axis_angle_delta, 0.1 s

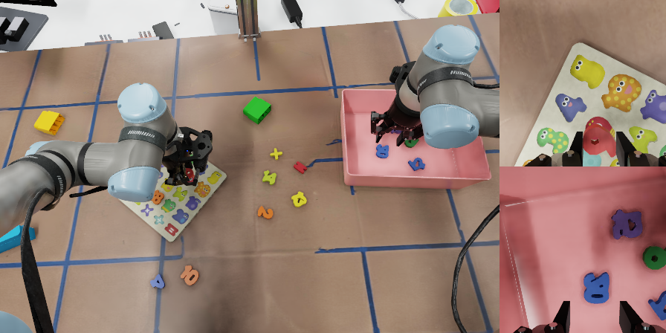R 568 -340 71, -2 2 -100, -24 -97 -1, 46. L 521 180 45, 1 -1 -100, -98 21 -1, 32. Camera 186 -21 808, 41 4 -91, -4 -100 -6

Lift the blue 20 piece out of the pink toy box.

right position: -0.1 -0.5 -1.9; rotation: -0.81 -0.56 0.16 1.4; gripper: 4.6
left position: 0.0 0.1 -1.9; rotation: 0.58 0.81 0.01 0.8; gripper: 0.0
